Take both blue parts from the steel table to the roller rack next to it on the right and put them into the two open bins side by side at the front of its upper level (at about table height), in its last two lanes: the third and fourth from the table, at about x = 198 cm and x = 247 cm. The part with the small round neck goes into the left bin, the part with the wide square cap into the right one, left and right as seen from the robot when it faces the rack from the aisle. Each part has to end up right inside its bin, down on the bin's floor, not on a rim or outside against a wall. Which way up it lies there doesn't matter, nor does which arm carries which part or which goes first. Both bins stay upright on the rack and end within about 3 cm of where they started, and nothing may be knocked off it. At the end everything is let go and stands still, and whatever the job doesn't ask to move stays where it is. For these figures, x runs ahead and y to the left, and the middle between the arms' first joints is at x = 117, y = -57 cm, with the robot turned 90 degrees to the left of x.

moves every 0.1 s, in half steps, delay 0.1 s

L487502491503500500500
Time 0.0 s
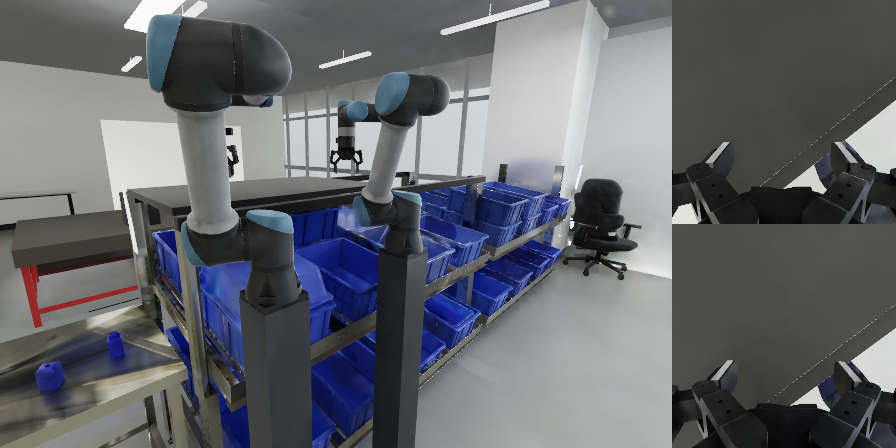C513 R511531620501600498600499502085 L400526521501600501600499502085

L472502480504498501500
L452506463507498501500
L442508454509496502500
L424510441511496502500
L414510434514496502500
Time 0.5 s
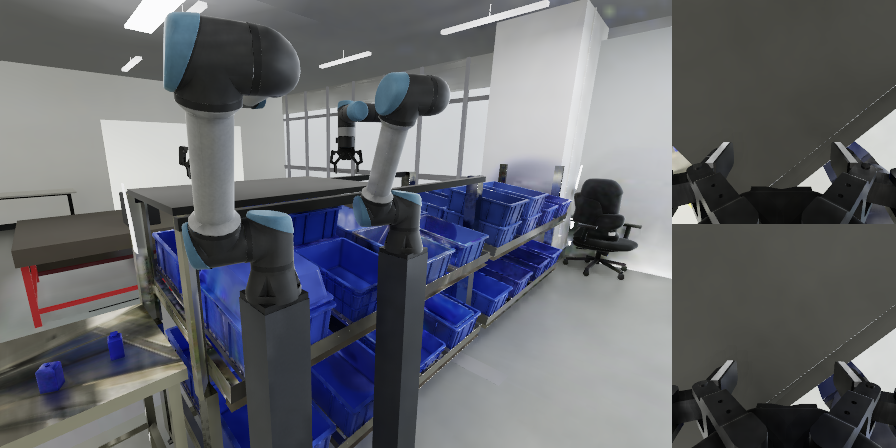C513 R511531620501600498600499502085 L389527513500600507600500504085

L396514421517496502500
L386518412519494503500
L377518404521492503500
L375518403521492503500
L374522404521494503500
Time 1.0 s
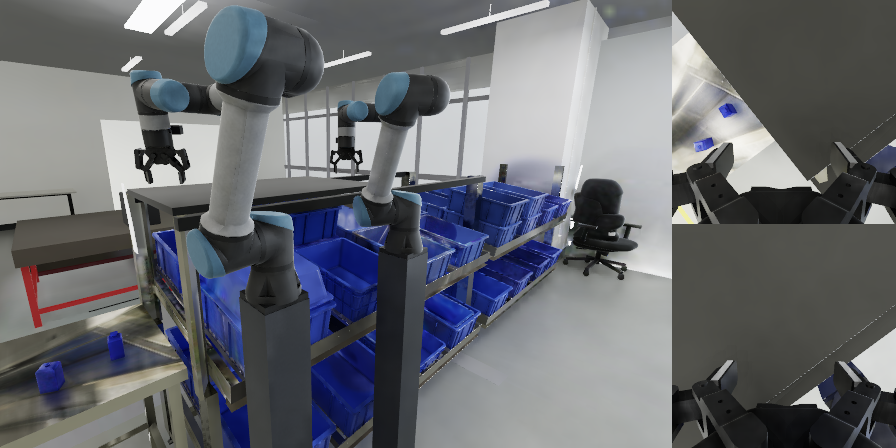C513 R511531620501600498600499502085 L364529494496597523600502508085

L374524404521494503500
L375534405521494503500
L377542407521492503500
L382560414523492504500
L383570415524492503500
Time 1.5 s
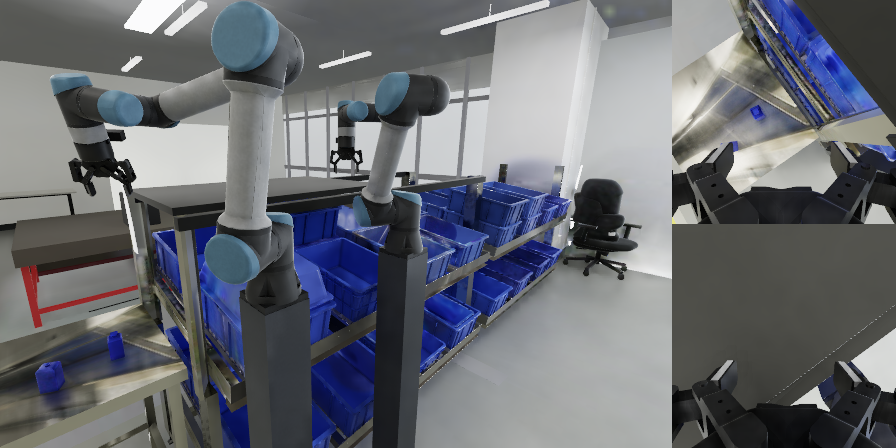C513 R511531620501600498600499502085 L335537474492592538599503514085

L391588421524494503500
L396598427524494503500
L410614436523494504500
L416624441523492504500
L429636450521492503500
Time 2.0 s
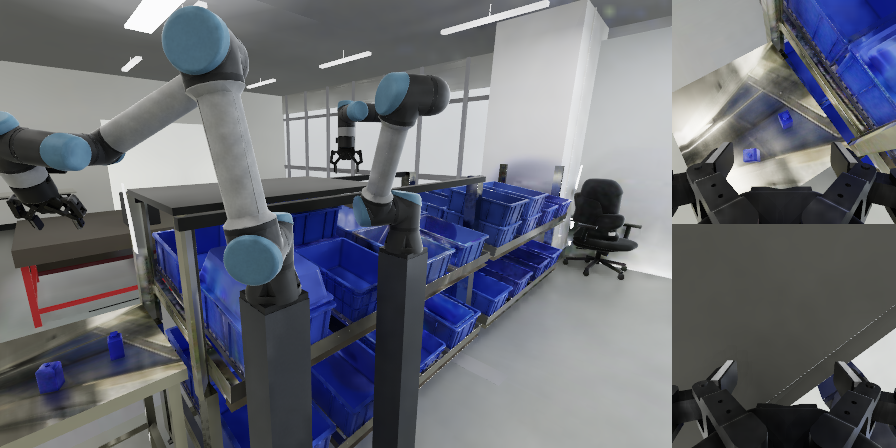C513 R511531620501600498600499502085 L313559458486583554598503519085

L437642457521494503500
L450650466520494502500
L456656471517496502500
L466660478517494502500
L469660481517496502500
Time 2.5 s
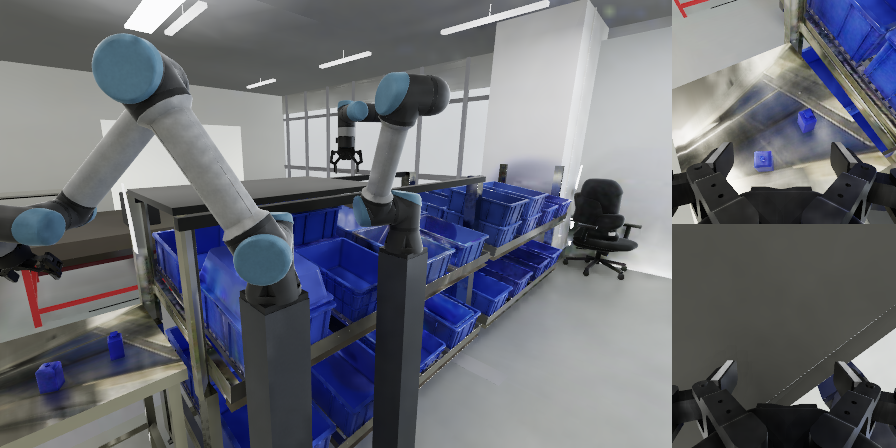C513 R511531620501600498600499502085 L300592451482574565597503524085

L473660482517494502500
L472660483517496502500
L475656483516494500500
L475652483516496500500
L479638484513496501500
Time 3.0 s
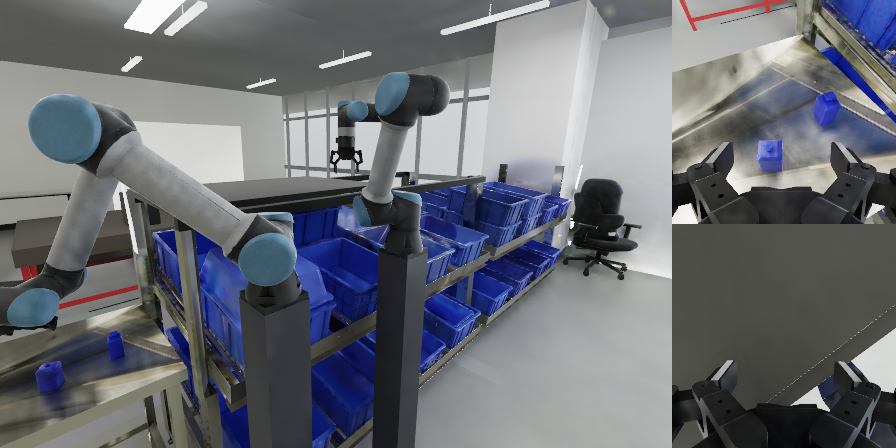C513 R511531620501600498600499502085 L294626447478565573596501528085

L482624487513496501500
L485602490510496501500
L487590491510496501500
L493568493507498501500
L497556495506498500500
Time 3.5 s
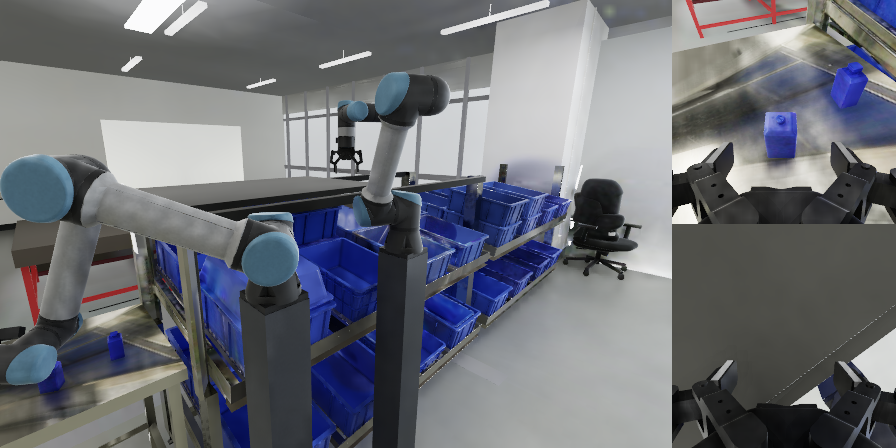C513 R511531620501600498600499502085 L289648445475558577595501531085

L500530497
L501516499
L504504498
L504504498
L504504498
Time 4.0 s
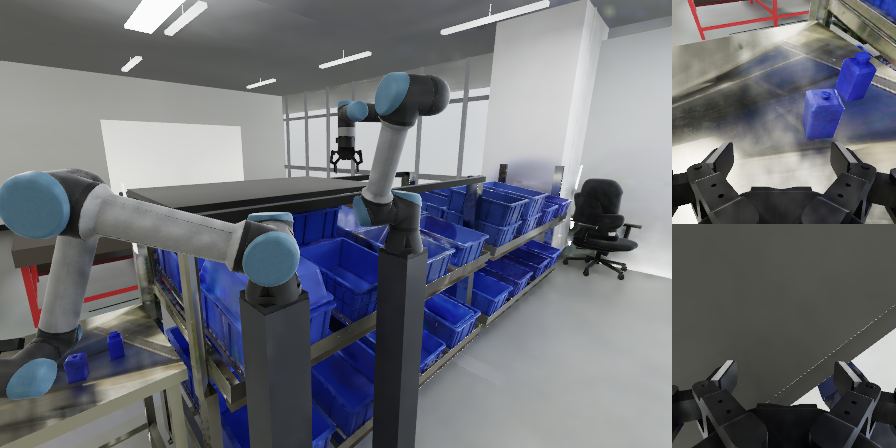C513 R511531620501600498600499502085 L289652444474558578595501531085

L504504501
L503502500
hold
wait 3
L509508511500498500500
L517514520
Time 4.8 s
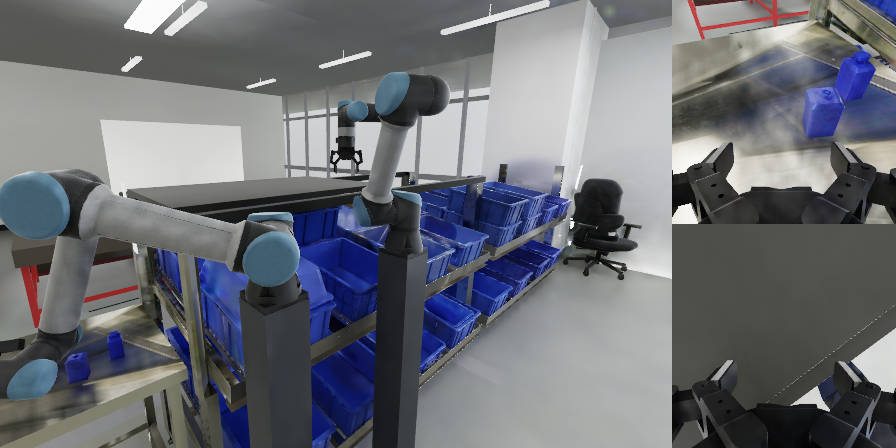C513 R511531620501600498600499502085 L290652444474558578595500531085

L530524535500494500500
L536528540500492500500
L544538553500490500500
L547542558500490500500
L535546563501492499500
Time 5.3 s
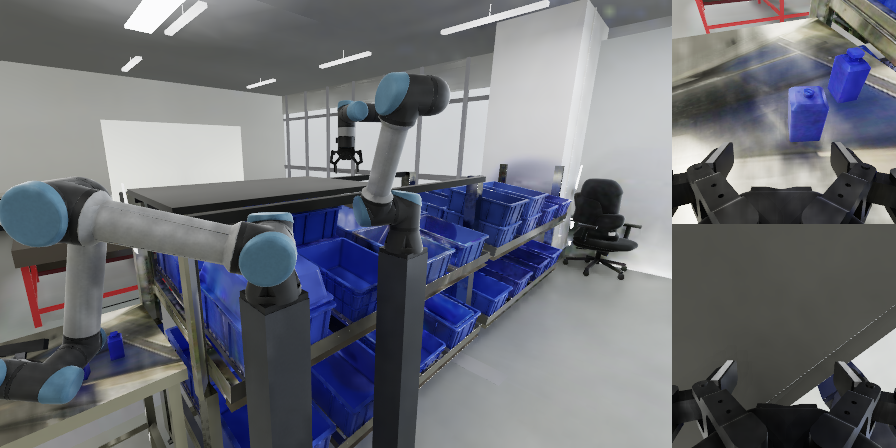C513 R511531620501600498600499502085 L298659454469557576593500537085

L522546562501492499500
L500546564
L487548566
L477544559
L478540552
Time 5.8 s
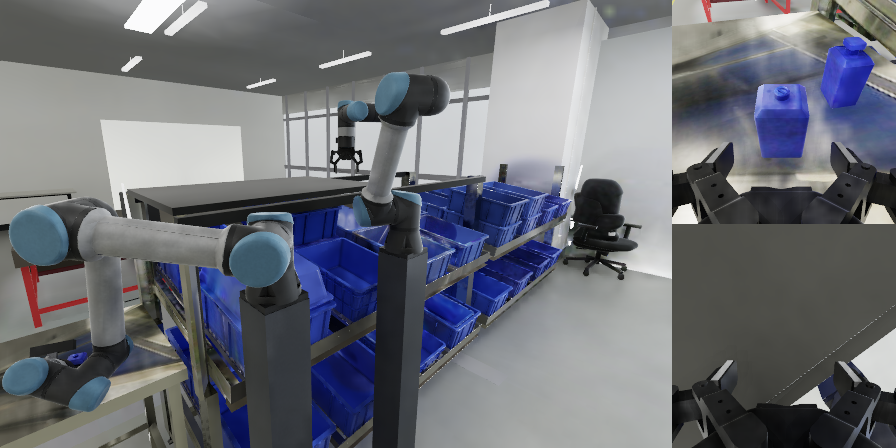C513 R511531620501600498600499502085 L298669468467557575592500540085

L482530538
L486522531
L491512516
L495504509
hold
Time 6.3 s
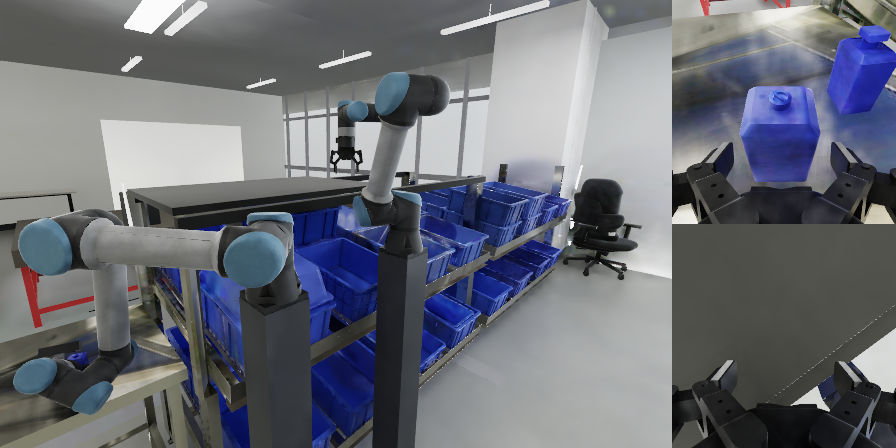C513 R511531620501600498600499502085 L296673473467557575592499540085

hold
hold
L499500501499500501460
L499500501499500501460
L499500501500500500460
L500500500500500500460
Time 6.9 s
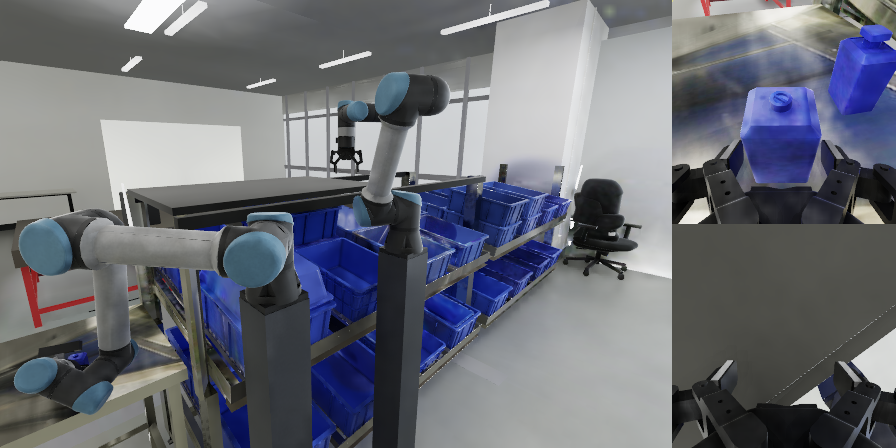C513 R511531620501600498600499502085 L296673473467557575592500540054

L500500500500500500460
L500500500500500500460
L500500500500500500460
L500500500500500500460
hold
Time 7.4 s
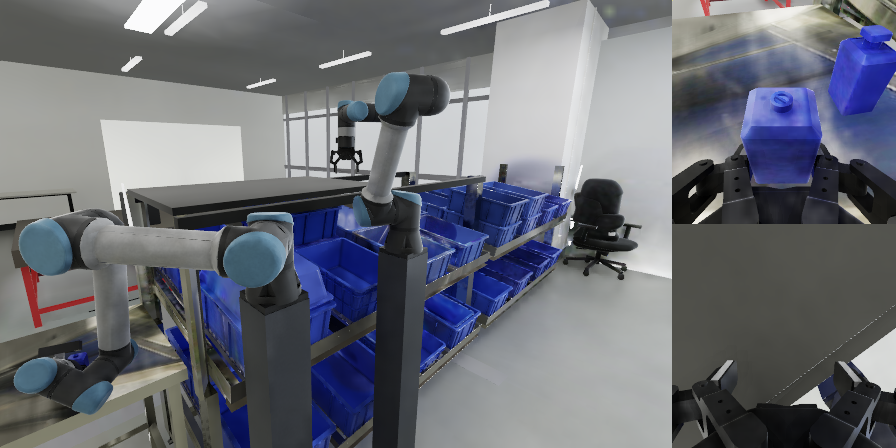C513 R511531620501600498600499502085 L296673474467557575592500540044

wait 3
R494496498501494501500 L503484500500502500490
R488492495502486504500 L504468501499504499490
R481486491503476505500 L506440502500508500490
R477482493505470507500 L503424503499510501490
R474478490506468508480 L506400502500514503490
R471476490508466509480 L506388502499514501490
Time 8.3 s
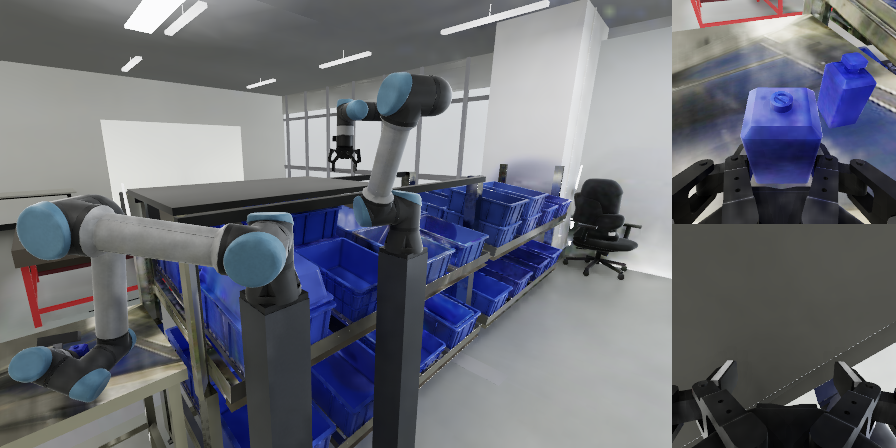C513 R507529618498600499598502519085 L297662474472558577594500535044

R470476489508466509480 L509366502499518501490
R468476491506466508495 L509354502499520501490
R471476490506466508500 L510340501500522503490
R471474490505466510500 L511336502500520503490
R471476490506464511500 L511332502500520503490
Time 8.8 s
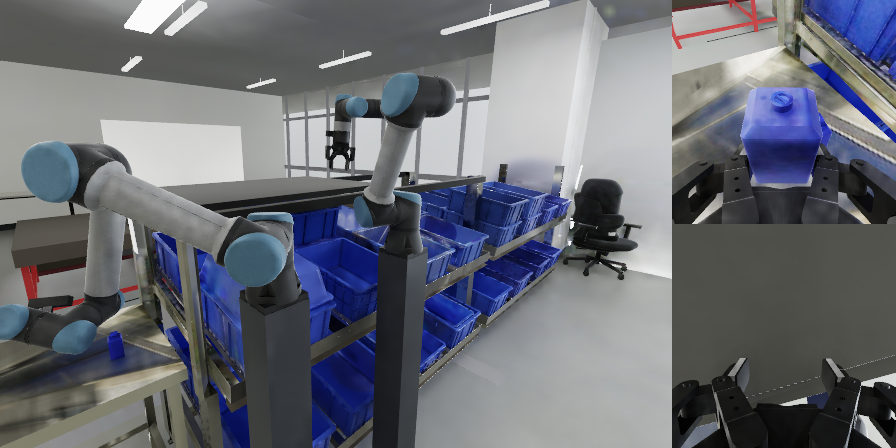C513 R501525616491600502590507544065 L300631475484558580598500520043

R468474491506466511500 L513334503499522501490
R470476489508466509500 L513334503499522501490
R470474489506466508500 L513334503499522501490
R470474489506464508500 L513334503500522503490
R470474489508464509500 L513334503500522503490
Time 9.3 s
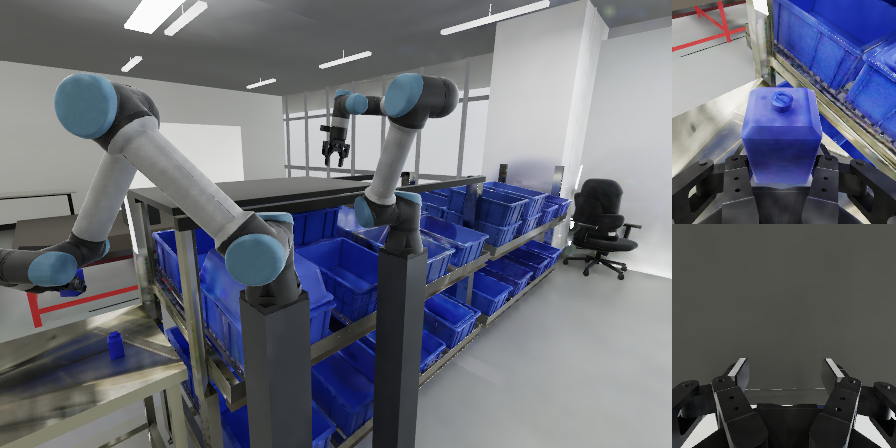C513 R495521613484599502574511566065 L304596476498559581600500503043

R470476489508466509500 L516334506499522504490
R471476490508466509500 L516334509499522504490
R470476489505466510500 L525336517499524504490
R470476489505466510500 L532340521499524501490
R470476489505466510500 L549348533499526501490
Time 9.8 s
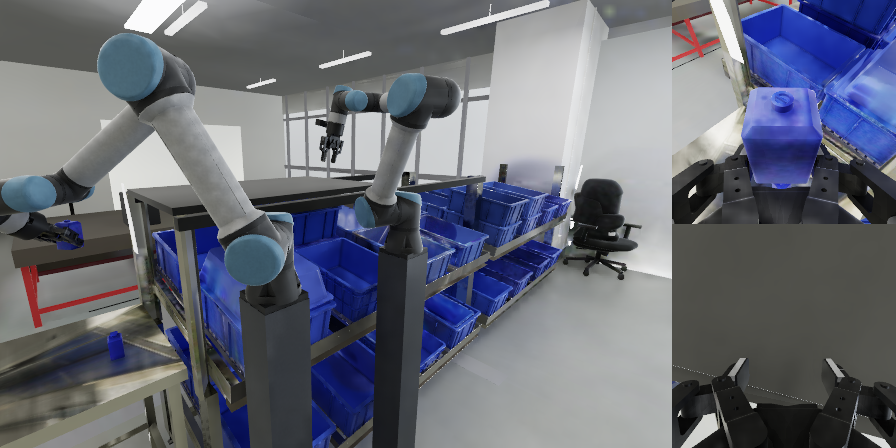C513 R489516611476597501554512584065 L309561478511559580599500485044

R471476490506466508500 L559352542497528503490
R472478489506464508500 L577368558499528504490
R471478488506466508500 L586378566499528504490
R471476488506466508500 L601404576500528503490
R470476489505466510500 L610418584499528501490
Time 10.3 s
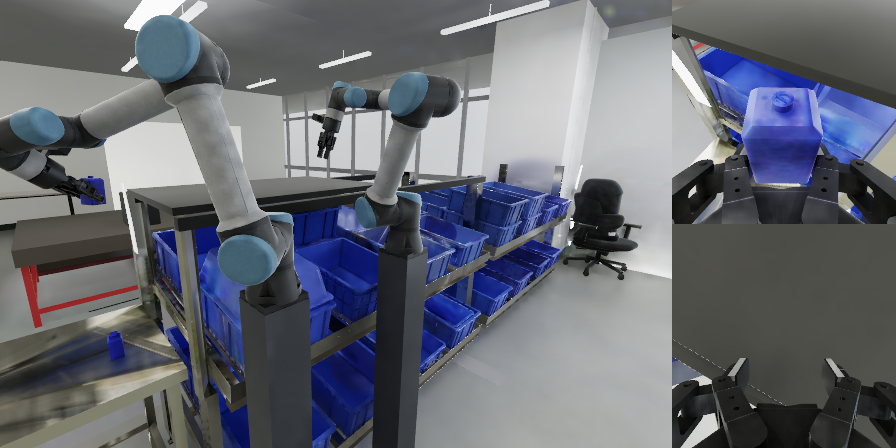C513 R483512608471596498529511595065 L326533490527560575594501465044

R470476489505464510500 L619442592499526501490
R471478488505464510500 L622454595497526503490
R471478488506466508500 L625474597500524503490
R471478488506466508500 L625482597499522501490
R470476489506466508500 L625492597499520501490
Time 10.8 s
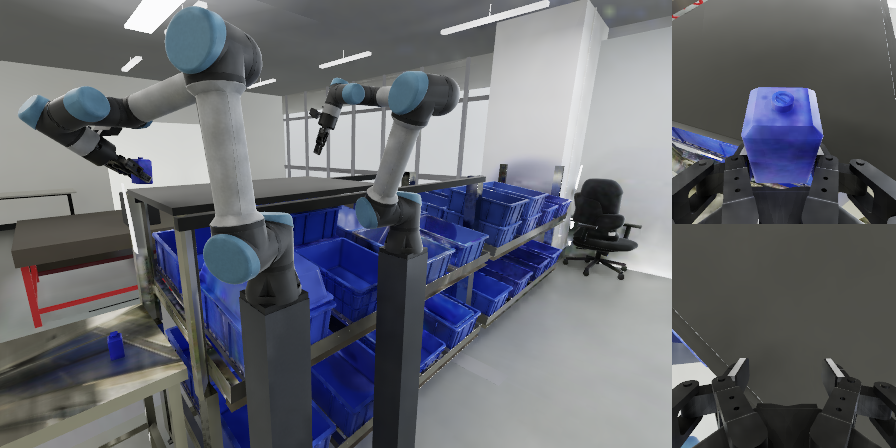C513 R477507605466594493503508600065 L353525512541561568585501447044

R471476488505466510500 L625494600499520501490
R471476488505466510500 L625496600500522503490
R471478488505466510500 L626496599500522500490
R471478488506466508500 L625496597499522501490
R472480489506468508500 L625496597500520500490
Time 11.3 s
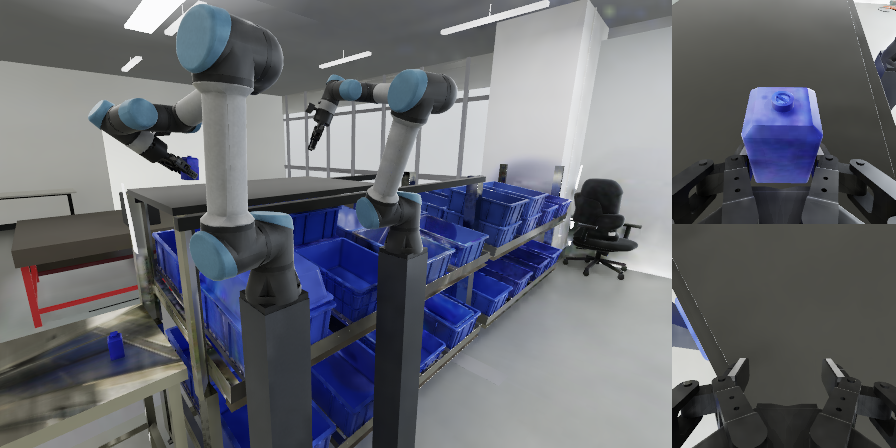C513 R471503603462592487476503597065 L380524534551562559575501434044

R477482490505474507500 L626496599499520501490
R483484493503478505500 L625496597500520500490
R488490495502488504500 L626496599499520501490
R494494498501494501500 L625498597500520500490
R497496500 L625496597499520501490
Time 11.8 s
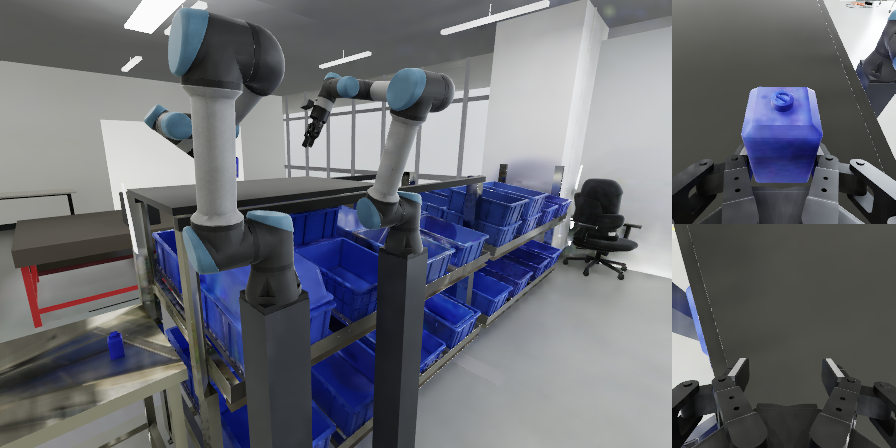C513 R468501601461591484463500593065 L408524557559563550564501423044

L623498596500522500490
L625498597499522501490
L623500599500520500490
L620498596499520501490
L615498594500518500490
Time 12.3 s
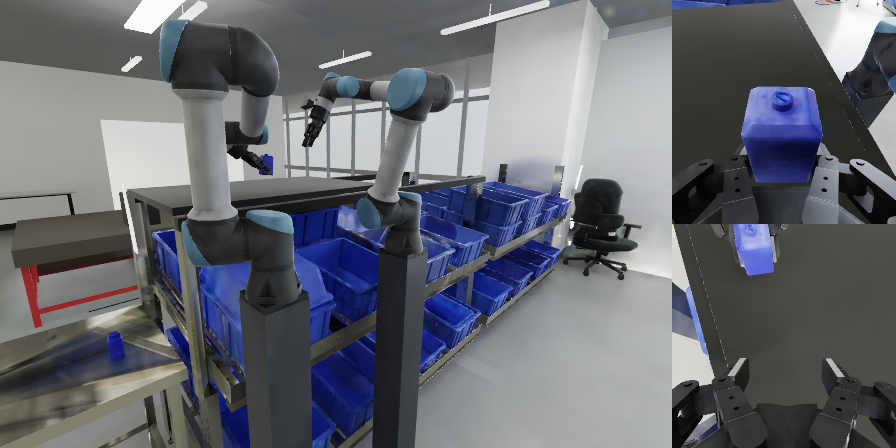C513 R467500601461591484462500593065 L436524578567564539551500414044

L603496583499518501490
L592496577500514500490
L576496562500512500490
L567498554500510500490
L549498541500508500490
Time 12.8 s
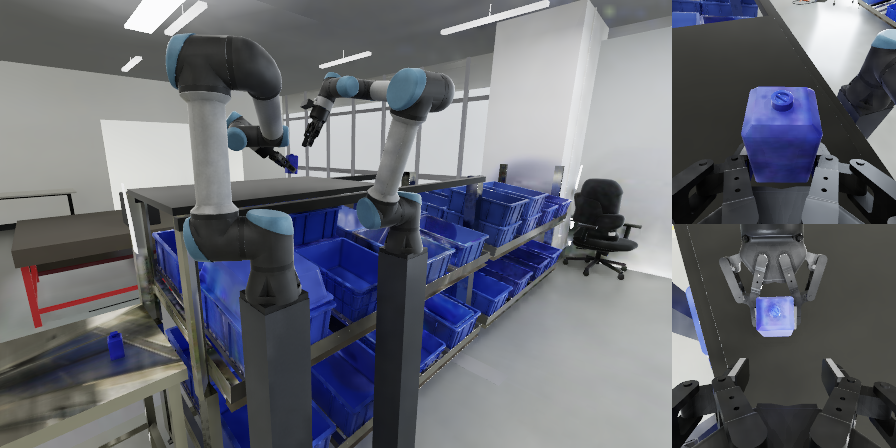C513 R467500601461591484462500593065 L456524594570564531540499409044

L539496535501508501490
L521496519
L510496509
hold
hold
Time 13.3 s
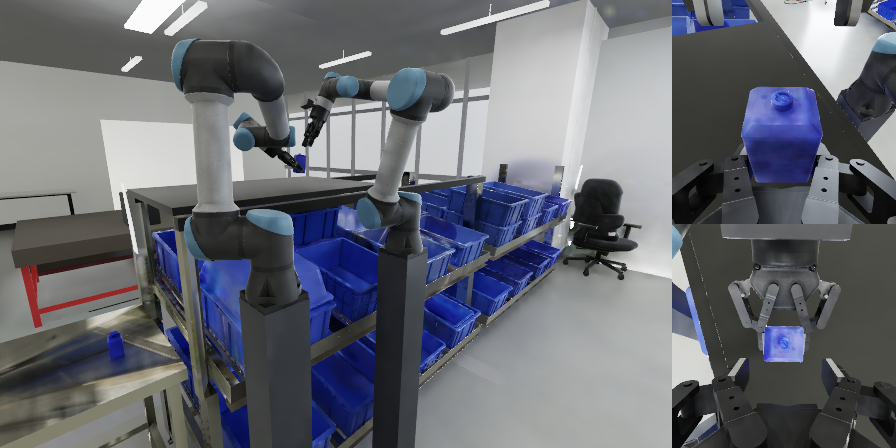C513 R467500601461591484462500593065 L461524598571564529537500407044

hold
R494512498
R491524495
R484542491
R482552490
R480556490
R482554490
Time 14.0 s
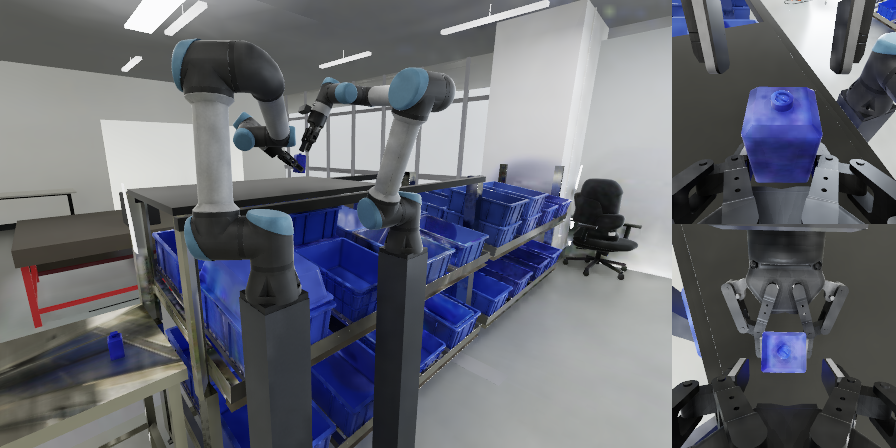C513 R464508600460590484462499593065 L461523599571564529537500407044

R485544492
R488538492
R496522496499502499488 L500498500
R500512497499502499488 L499496499
R504504498499502499485 L499496499
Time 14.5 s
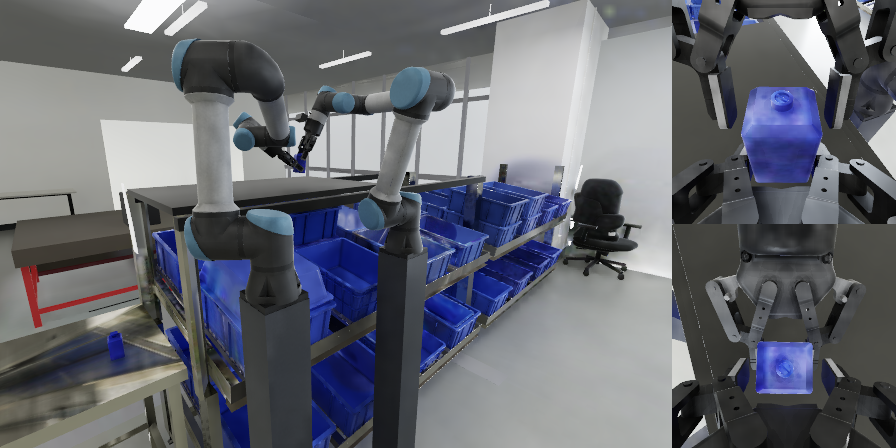C513 R461514599460590484463500593054 L461523599571564529537500407044

R504502498 L499496499
R503500500499500499494 L500496500
L500494500
R503500500500500500494 L499494499
R503498500 L499494499
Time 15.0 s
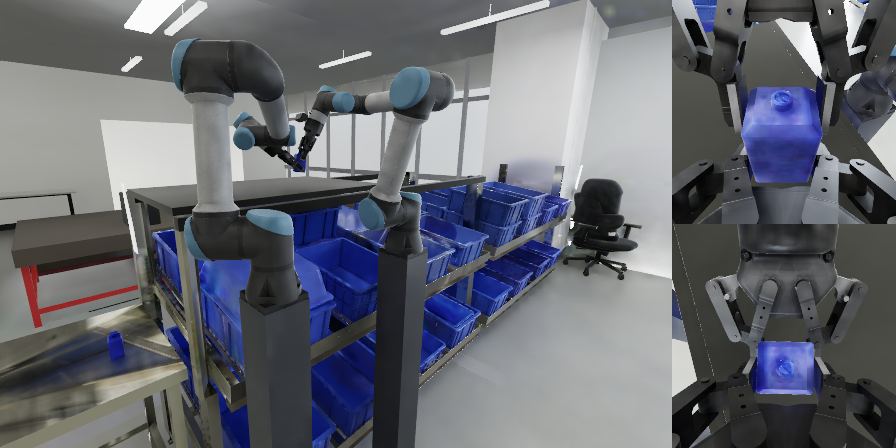C513 R461513599461590484462500593047 L461523599571564529537500407044

R503498500500500500460 L499494499
R503498500499500499460 L499494499
R503500500499500499460 L499496499
R503500500499500499460
hold
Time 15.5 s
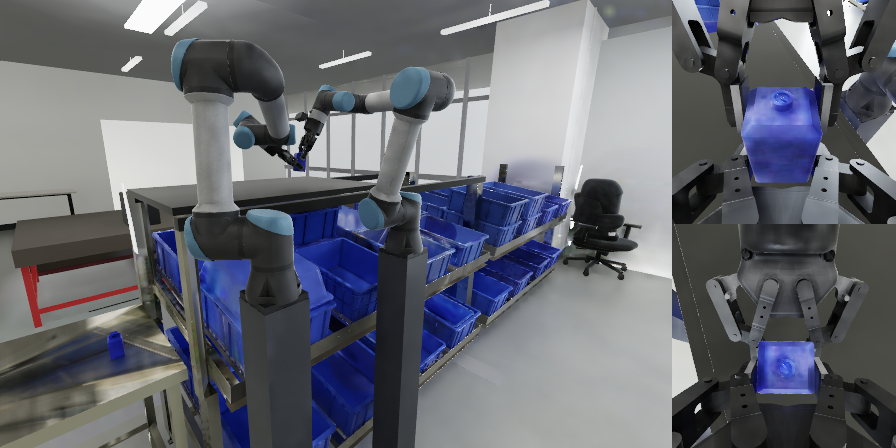C513 R461513598461590484462500593044 L461522599571564529537500407044

hold
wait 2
R501500501 L499496499500500500540
L499496499500500500540
R501498501 L499494499500500500540
R501498501 L497494500500498500534
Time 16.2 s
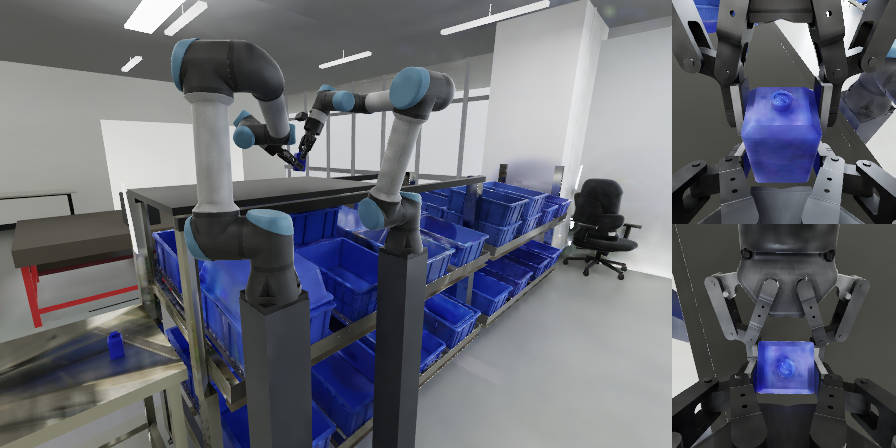C513 R461513598461590483462501593044 L461522599571564528537500407062

R515494508 L484492494500500500522
R529494512 L469490486500500500510
R552490522501502499490 L448486475
R562490526 L436486467
R584490532501508499490 L416488453500498500500
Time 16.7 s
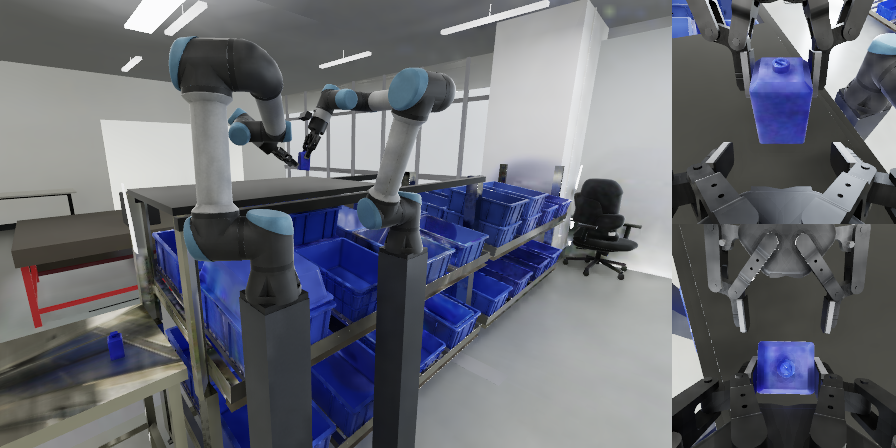C513 R469511602461591484463501593044 L453520595571564528537500407085

R597492533500512500490 L406490443
R618494533500524497490 L391496427501496499500
R631498533498532496490 L382502416
R644500534498540496490 L375506405500496497500
R649502534498542496490 L374506404500496497500
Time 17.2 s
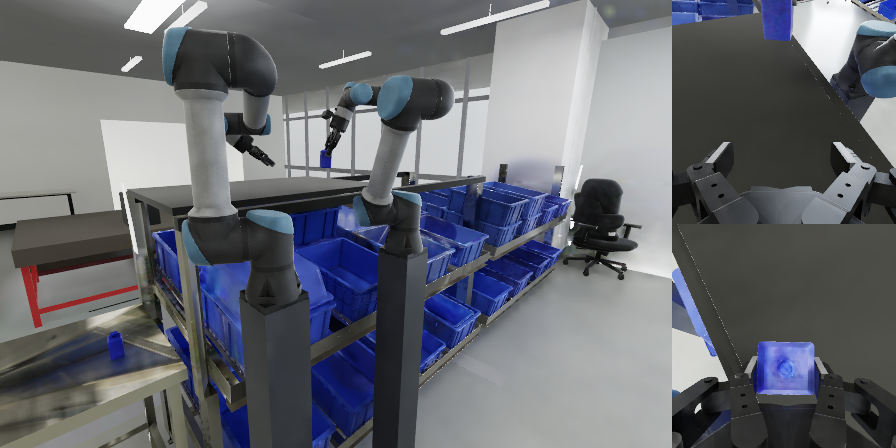C513 R495510609461592491481502598044 L429519579571564530539500408085

R652502533500544494490 L371506404
R652504533498544493490 L368506404501494499500
R652504533498542493490 L368506404
R652504533497542495490 L371508404501494499500
R652502533498542493490 L370508406
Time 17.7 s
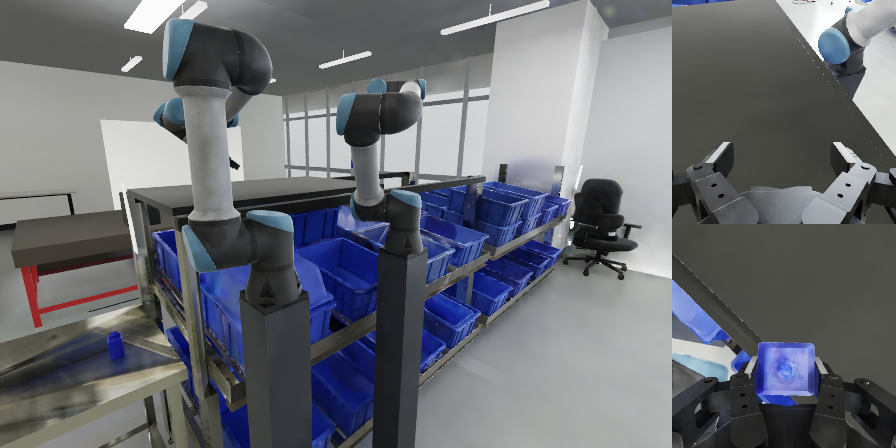C513 R529510617464593502514503599044 L400520558570563533542500409085

R654500535498544493490 L370508406500496497500
R651502535498544493490 L370508406500496497500
R652504536500544494490 L371510404
R651514538500544494490 L368512404501496499500
R651522541501544496490 L368514404500496497500
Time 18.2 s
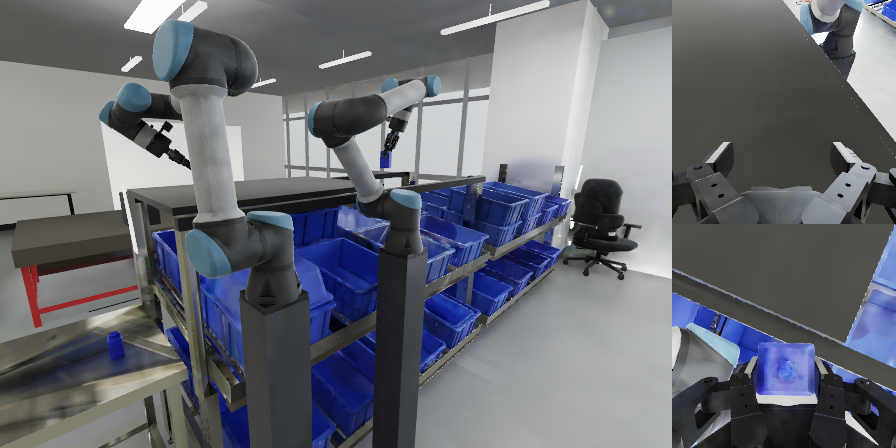C513 R563511625471595513547503588044 L371521536570562535545501411085

R646538544500544497490 L370522406500494497500
R643548544500544500490 L371532407
R633566546500544500490 L374548410501494499500
R629576548501544501490 L377558412
R615592551503542503490 L383576418500494497500
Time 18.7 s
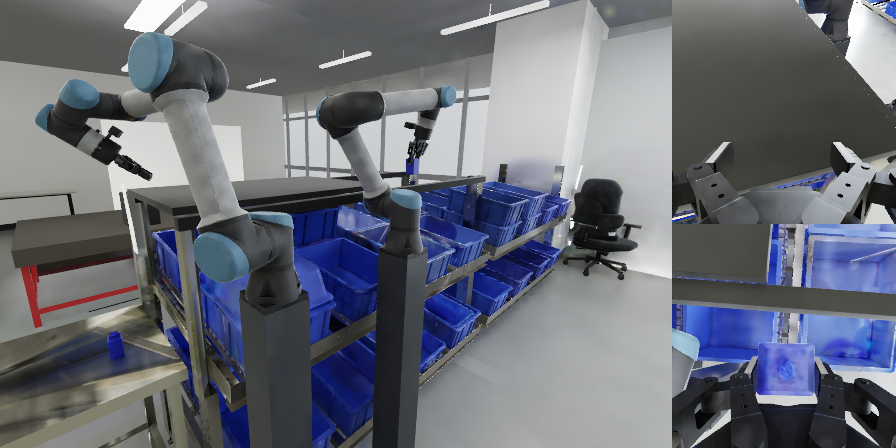C513 R594522635478595522574501568044 L342528516569561539549501413085

R609600552504540504490 L388588422500494497500
R594614551505536507490 L398608431500494497500
R585620552506534508490 L405618435501494496500
R570630551506532508490 L419632447501496496500
R562634550507530507490 L426640453501494496500
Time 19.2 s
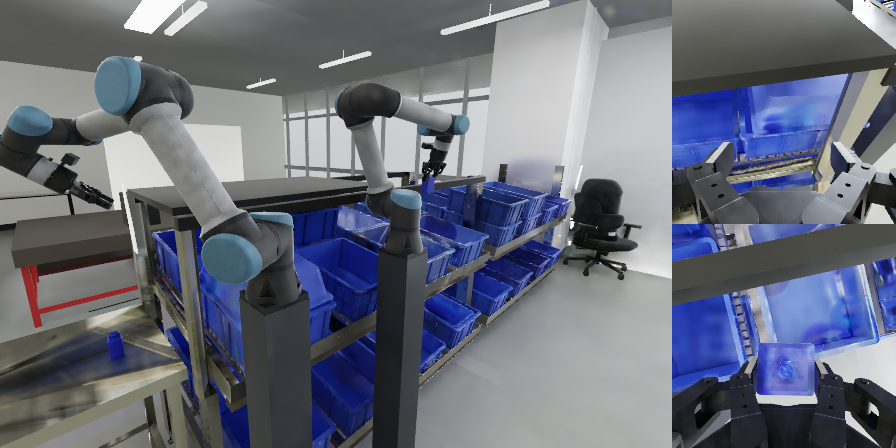C513 R615547647482593532589502545044 L319551501568560542552500415085

R550636547506526508490 L440650465
R541632544508524509490 L447654469500494497500
R531620538508520509490 L459660477
R525608535507518507490 L466662481501494499500
R520590529506514505490 L471664485
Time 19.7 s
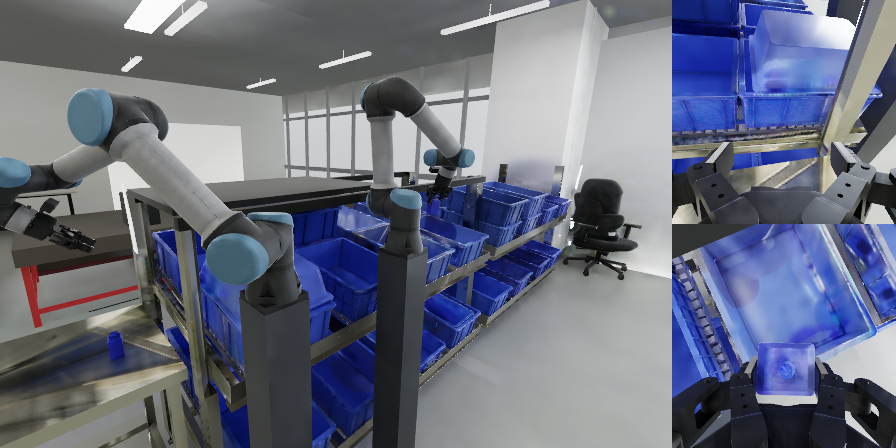C513 R625574657483590540596505528044 L308584495567559544555500416085

R516578525503512505490 L472664486500494497500
R511560518503510505490 L472664486
R508548515502508504490 L472664486501494496500
R502526507 L472660486
R500512503 L475656486
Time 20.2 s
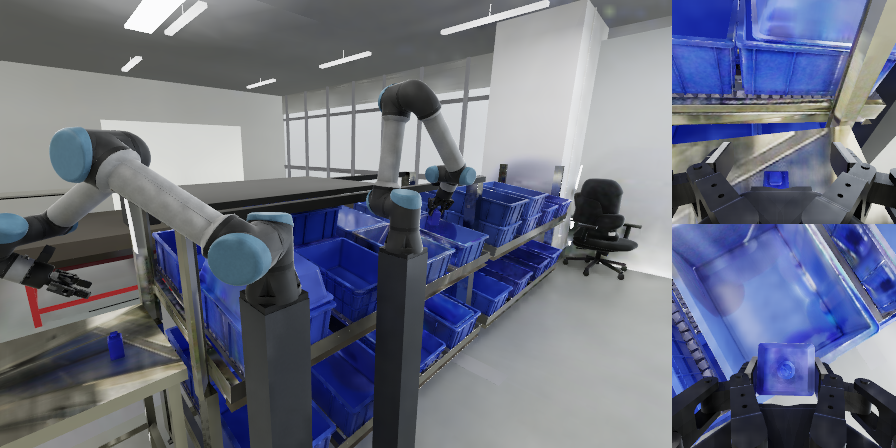C513 R628587661484589544597507521044 L301620492566558547558500418085

R497502500 L478640489500496497500
L481628488
L485606490
L487592491501498499500
L493570493
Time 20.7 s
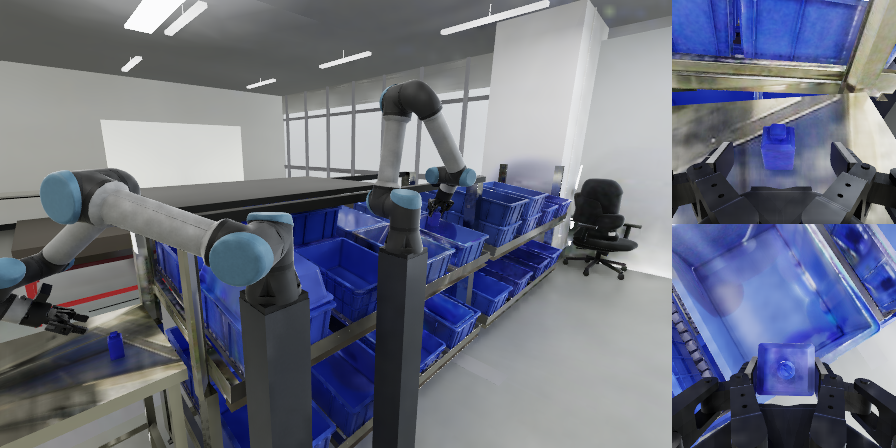C513 R628587661484589543597508521044 L296645490566558548559500419085

L494558495
L500534497
L503520497
L505508497
L505506497
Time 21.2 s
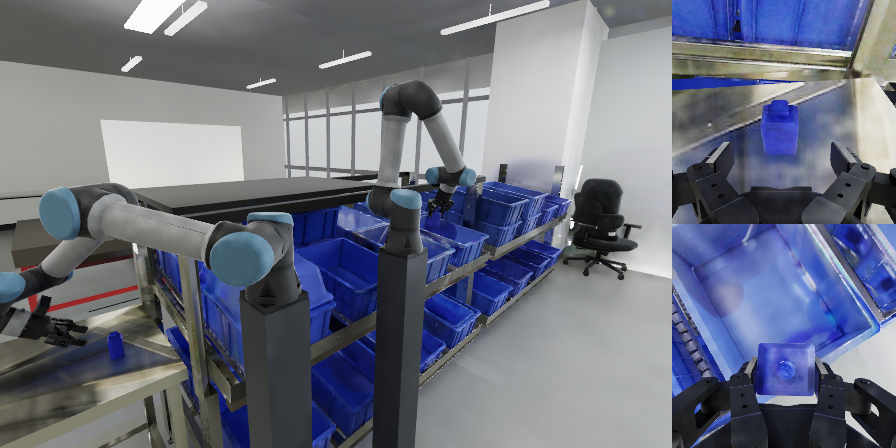C513 R628587661484589543597508521044 L295652489565558549560501420085

L505506497
L504504498
L503504500
hold
hold
hold
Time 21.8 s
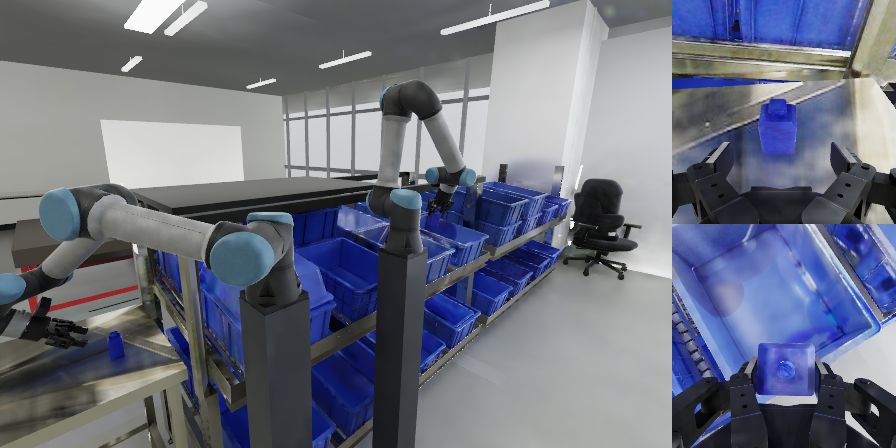C513 R628587661484589543597508521044 L295653489566557549560500420085

hold
R496512504
R492524509
R487540518
R484546521
R480558528
R478566528
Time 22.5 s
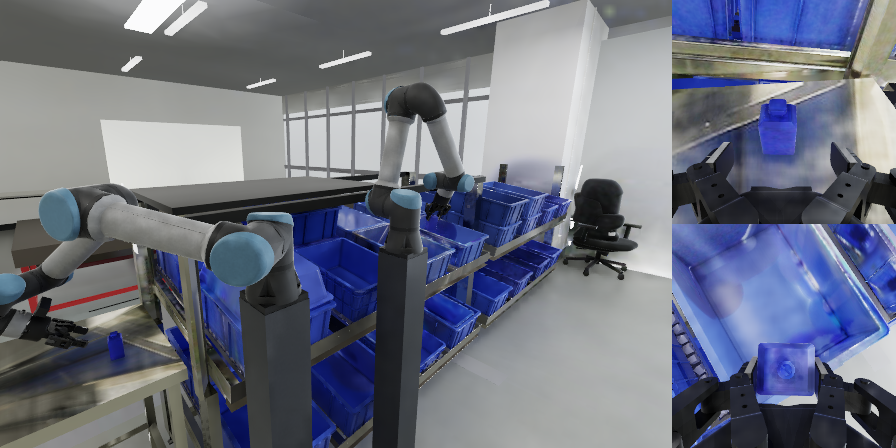C513 R625596665484588544597508521044 L295653489566557549560500420084

R474578536
R472584537
R470596543
R472604547
R473612551 L504508504
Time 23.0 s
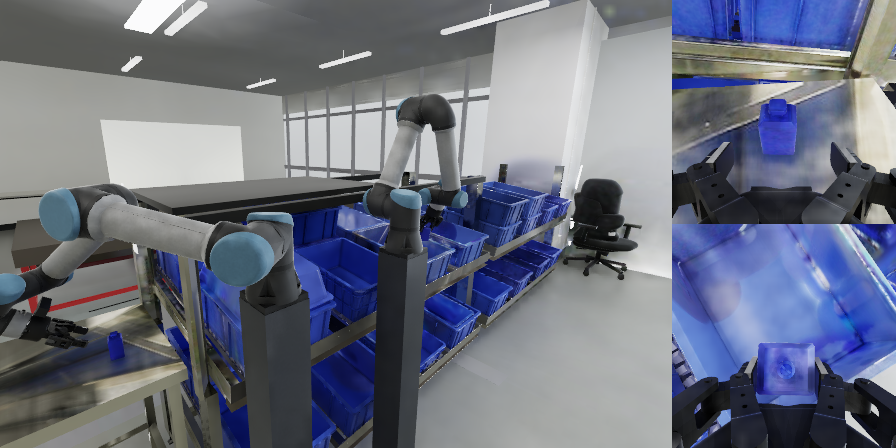C513 R618615674483588544597508521044 L295653489566557549560500420084

R475614552 L510514509
R480616552 L516524515
R485616550 L519528517
R490612547 L524536521
R493606544 L528540525
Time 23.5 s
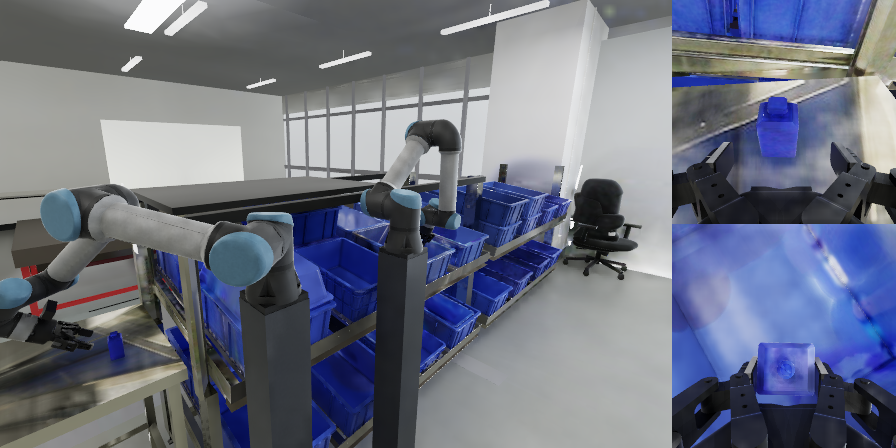C513 R613641685483588543597508521044 L298658492566557549560500420084

R494594540 L530546529500502500500
R497588537 L532548531
R496574531 L531546528499504499500
R499568528 L530542527
R499554523 L524536521
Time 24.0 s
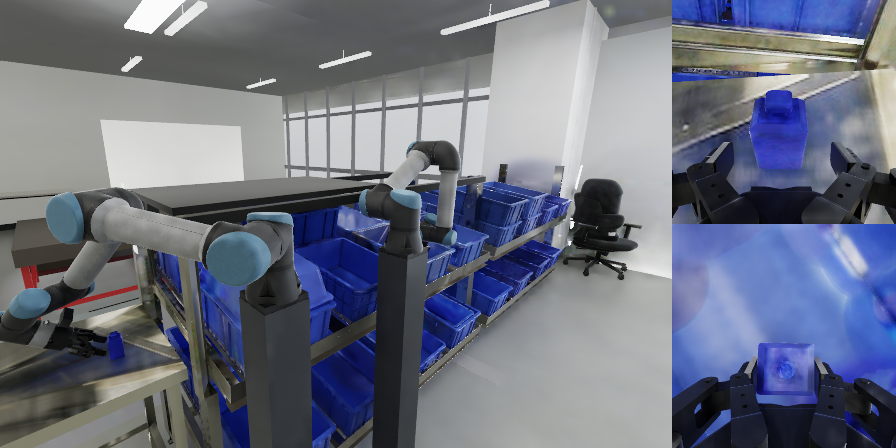C513 R611660692483588543597508521044 L305667498567557548559500419084

R500548521 L521532519
R501536517 L516524515
R504528514 L515520513500502500500
R503514508 L509512508
R504506504 L506506505
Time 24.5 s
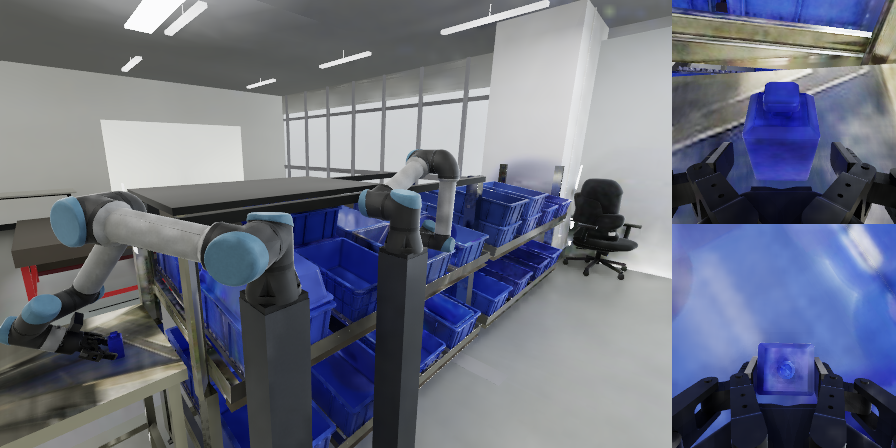C513 R611668696483589543597508521044 L308673501567557547558500419084

R503502503
R504500501
R504500501
R504500501
R506500502
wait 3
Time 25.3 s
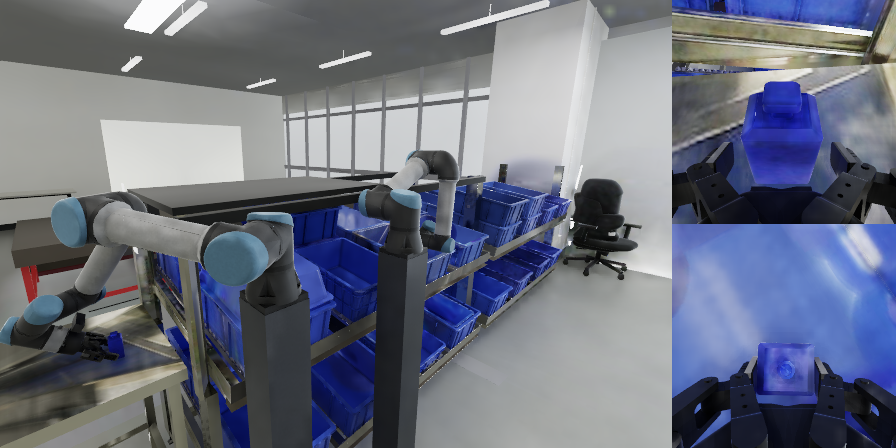C513 R611668696484589543597508521044 L308673501567557547558500418084

hold
R500500500500500500518 L499498499500500500460
R500500500500500500518 L499498499500500500460
R500500500500500500518 L499498499500500500460
R500500500500500500514 L499500499501500501460
